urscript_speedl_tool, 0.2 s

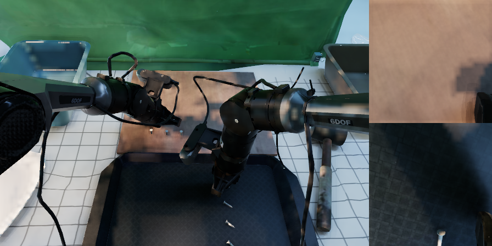R 99 502 293, -1 100 3, 45 -2 89, 6. L -48 501 472, 23 81 53, 92 0 -40, 0. Camera 531, 2 74 67, 100 -3 0

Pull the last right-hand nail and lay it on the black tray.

speedl(in_tool([0.000, 0.000, 0.002, 0.00, 0.00, 0.00]), a=5) # right
rq_move(244) # right
speedl(in_tool([0.000, 0.000, 0.000, 0.00, 0.00, 0.00]), a=5) # left
rq_move(255) # left
